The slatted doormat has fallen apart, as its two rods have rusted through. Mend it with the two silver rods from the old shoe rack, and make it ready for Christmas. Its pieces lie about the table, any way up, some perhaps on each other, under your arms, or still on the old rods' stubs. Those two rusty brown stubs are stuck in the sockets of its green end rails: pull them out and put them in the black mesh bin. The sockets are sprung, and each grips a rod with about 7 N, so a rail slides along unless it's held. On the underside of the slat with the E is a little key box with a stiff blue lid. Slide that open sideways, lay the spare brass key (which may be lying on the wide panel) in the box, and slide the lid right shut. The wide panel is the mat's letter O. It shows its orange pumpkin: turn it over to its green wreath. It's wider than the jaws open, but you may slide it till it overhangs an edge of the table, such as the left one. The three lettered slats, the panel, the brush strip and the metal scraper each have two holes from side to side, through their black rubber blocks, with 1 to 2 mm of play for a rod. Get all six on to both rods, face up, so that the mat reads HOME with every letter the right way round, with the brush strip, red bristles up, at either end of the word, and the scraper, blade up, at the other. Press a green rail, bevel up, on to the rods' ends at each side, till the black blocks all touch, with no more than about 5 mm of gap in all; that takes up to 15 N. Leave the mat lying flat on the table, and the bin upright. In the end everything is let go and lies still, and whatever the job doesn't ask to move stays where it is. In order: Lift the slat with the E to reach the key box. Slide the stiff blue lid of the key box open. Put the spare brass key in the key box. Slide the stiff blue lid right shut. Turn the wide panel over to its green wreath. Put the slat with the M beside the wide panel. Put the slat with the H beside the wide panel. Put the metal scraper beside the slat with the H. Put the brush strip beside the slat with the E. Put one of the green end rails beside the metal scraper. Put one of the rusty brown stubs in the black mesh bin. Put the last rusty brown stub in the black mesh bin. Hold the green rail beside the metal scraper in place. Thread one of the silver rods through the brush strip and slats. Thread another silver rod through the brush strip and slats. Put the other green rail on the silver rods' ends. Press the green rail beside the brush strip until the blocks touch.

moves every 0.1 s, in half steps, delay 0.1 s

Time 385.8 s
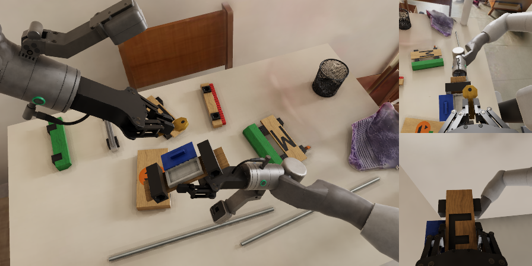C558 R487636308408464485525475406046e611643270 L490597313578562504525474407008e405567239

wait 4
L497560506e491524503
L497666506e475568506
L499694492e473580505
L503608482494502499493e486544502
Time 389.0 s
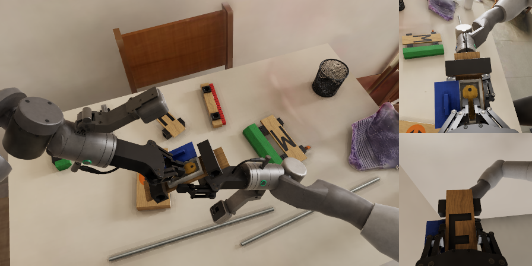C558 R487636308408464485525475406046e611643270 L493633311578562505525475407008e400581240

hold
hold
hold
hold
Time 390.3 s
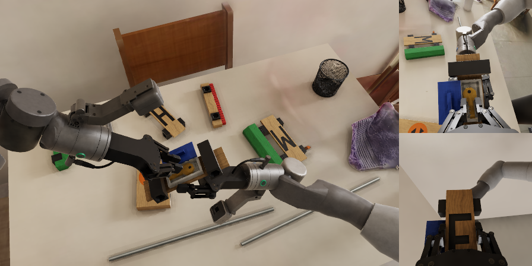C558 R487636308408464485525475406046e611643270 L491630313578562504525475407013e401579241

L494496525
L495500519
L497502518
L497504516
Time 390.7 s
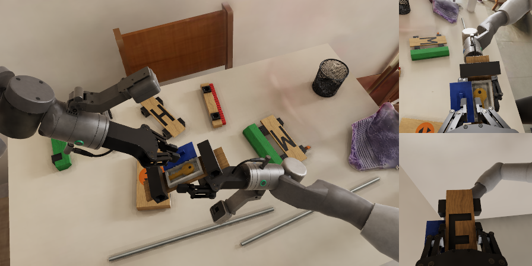C558 R487636308408464485525475406046e611643270 L490629318578562504525475407013e403579244

L497502516
L497502516
L498502514
L499502508
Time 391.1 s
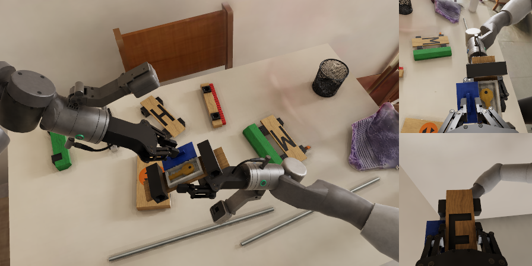C558 R487636308408464485525475406046e611643270 L489629321578562504525475407013e404579245

hold
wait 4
L502506498
L505510497
L505514497
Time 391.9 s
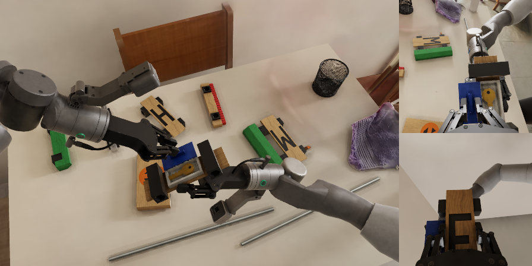C558 R487636308408464485525475406046e611643270 L489630321578562505525475407013e404579246

L502510498
L503508494
L506506491
L504504490
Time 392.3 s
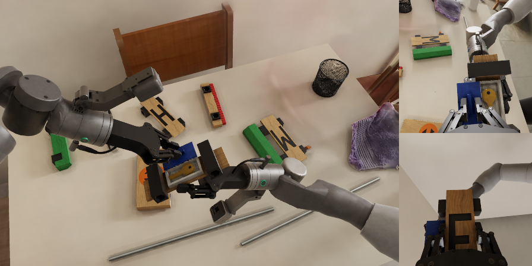C558 R487636308408464485525475406046e611643270 L490632320578562504525475406013e404580246

L504498489
L505496485
L505496483
L504496489
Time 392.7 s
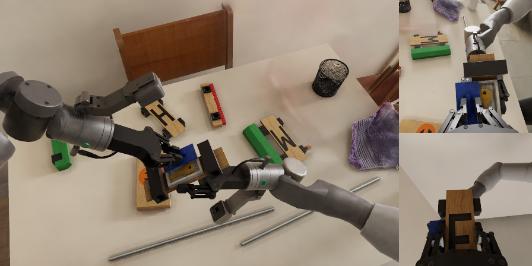C558 R487636308408464485525475407046e611643270 L491632318578562505526475406013e403580244

L504496489
L505494485
L505494483
L504496489
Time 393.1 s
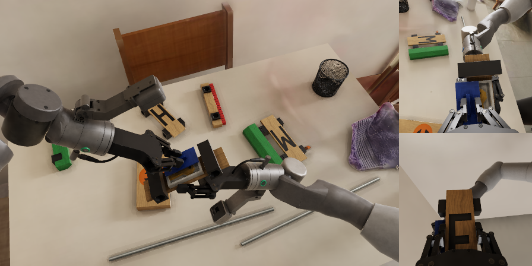C558 R487636308408464485525475407046e611643270 L491632316578562505526475407013e402580243

L504496489
L505494485
L505494483
L504496489
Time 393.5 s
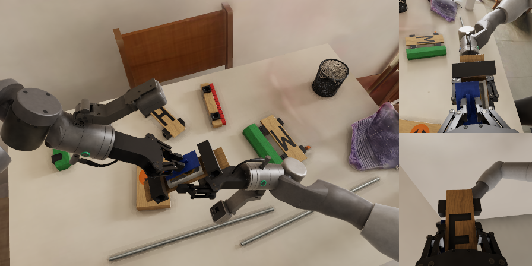C558 R487636308408464485525475407046e611643270 L492631314578562505526475406013e401580242

L504496489
L505494485
L505494483
L504496487
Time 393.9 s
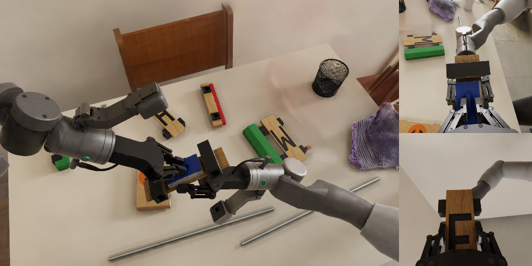C558 R487636308408464485525475407046e611643270 L493631311578562505526475406013e400580240

L503496492
L503496494
L503498494
L503498494
L503498496
L503498496
L503498496
L503498496
L493476503
L486456510
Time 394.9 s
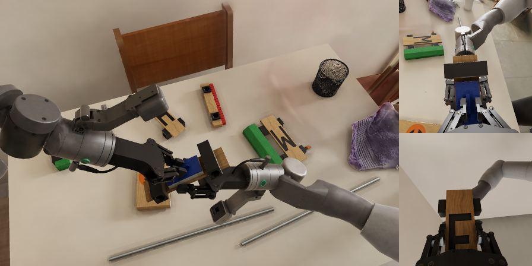C558 R487636308408463485526475407046e611643270 L493630311578563505526475407014e400579239

R499502504 L467434515504504503500
L449428516509506506500
L436428517511504506500
L432430517511504504500
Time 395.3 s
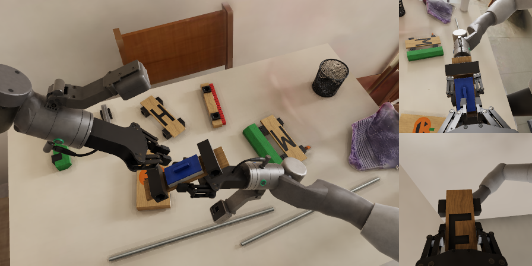C558 R487636309408464485525475406046e611643270 L485618311577564502522477405014e401574238

L438440516511504504500
L447448515509504506500
L470472511506502503500
L490492508
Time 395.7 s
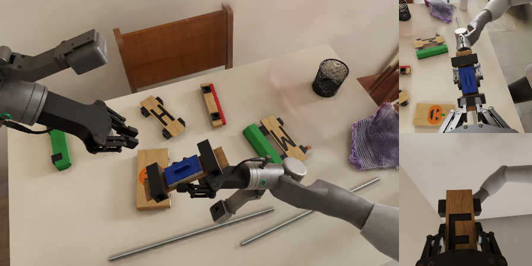C558 R487636309408464485525475406046e611643270 L475607313575566502518483403014e401570235

hold
L497502504
L497502504
L497502504
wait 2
L494512509e498506502
L481548525504498501500e496520510
L466596545508498503500e495540517
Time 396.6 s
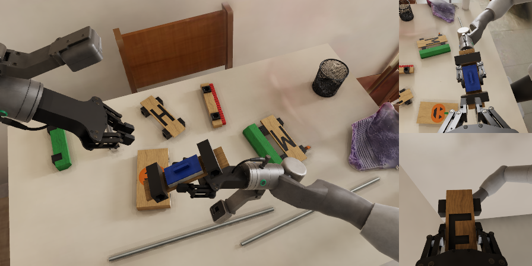C558 R487636308408464485525475406046e611643270 L473608315575566504518486403014e401571236

L452642553508498503500e494560525
L447680548508500503500e493576527
L444708531507504505500e496588524
L448722505505506507500e499594518
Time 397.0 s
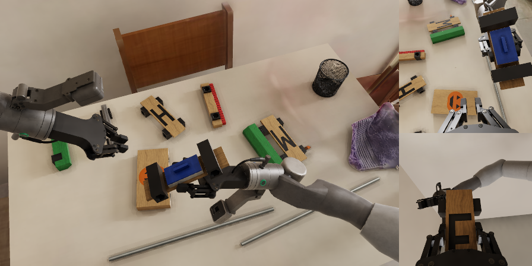C558 R487636308408464485525475406046e611643270 L464633325573568510519494402014e400581240

L457720480503508505500e500594510
L469704456502510502500e504588503
L479674446500510502500e505576497
L489630447498508500500e505558495
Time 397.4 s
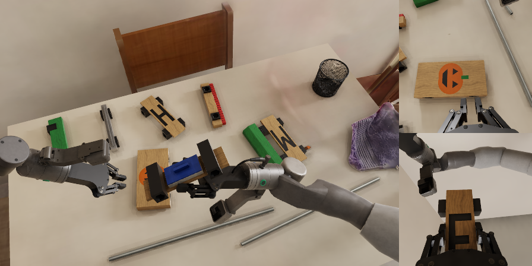C558 R487636308408464485525475406046e611643270 L454681322570571508511500401014e400601242

L496578465498504500500e505536497
L499532484e502514498
L500504498
hold
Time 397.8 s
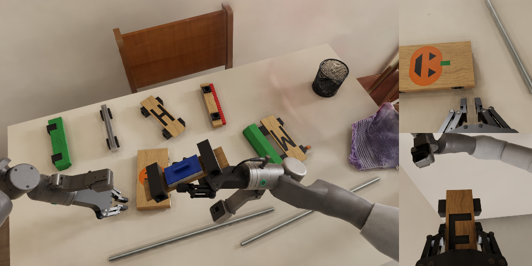C558 R487636308408464485525475406046e611643270 L453695316570571505508499400014e401608242

hold
hold
L508510501500500500516
L512520502500500500516
L514524498500500500510
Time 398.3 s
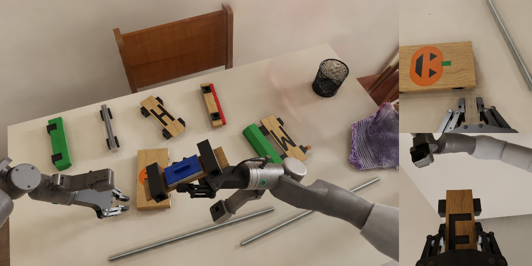C558 R487636308408464485525475406046e611643270 L454696316570571506508500400023e401608242

L510520500
L508514499
L510508500
L512504500
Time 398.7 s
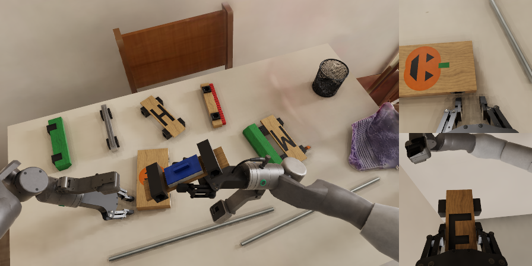C558 R487636308408464485525475406046e611643270 L455699316570571506508500400029e402610243

L510502500
L512502500
L514502500
L513502498
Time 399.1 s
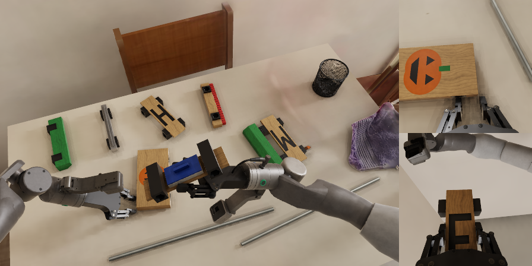C558 R487636308408464485525475406046e611643270 L457700316570571506509500400029e402610244

L507502497
hold
hold
L500502498498500500471
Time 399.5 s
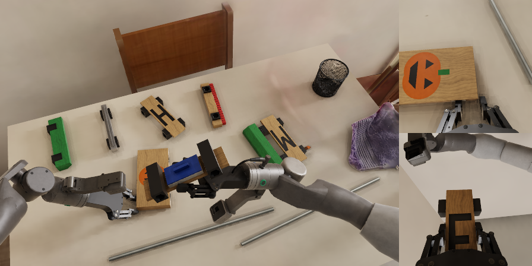C558 R487636308408464485525475406046e611643270 L459700316570571506508500400029e403610244

L500502500498500500471
L500500500500502500477
L500500498500500500477
L500500498500500500477
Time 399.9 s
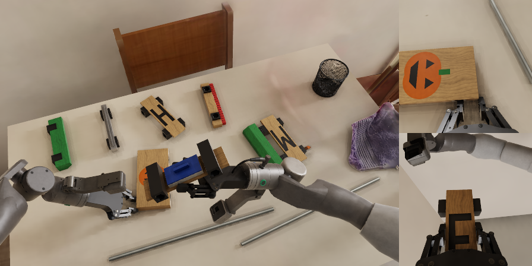C558 R487636308408464485525475406046e611643270 L458700316570571506508500400023e403610244

hold
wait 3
L484500489500496500490
L467500480500490500490
L455500478500488500490
